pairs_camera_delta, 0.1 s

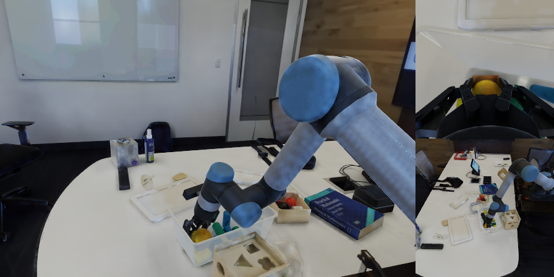R -41 330 927, -28 80 52, 75 -15 64, 64. Camera 650, 6 -94 -34

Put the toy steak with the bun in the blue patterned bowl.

position x=+1 y=-38 z=-9 rotation rx=+0.1 ry=+0.0 rz=+0.2 grip=-40
